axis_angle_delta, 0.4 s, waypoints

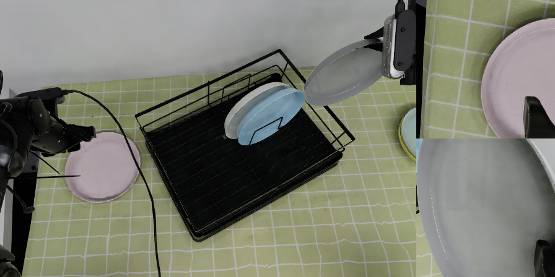R 448 -255 316, 59 33 -74, 77 2 63, 9. L 380 341 129, 23 7 -97, 14 -99 -4, 22. Camera 89 66 732, 42 -4 -91, -8 -100 0

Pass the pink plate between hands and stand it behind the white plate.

right position: -4.1 12.0 0.3; rotation: -0.01 -0.15 0.99 12.7; gripper: 0.0
left position: -5.9 4.9 -3.0; rotation: -0.75 0.20 0.63 29.2; gripper: 2.2
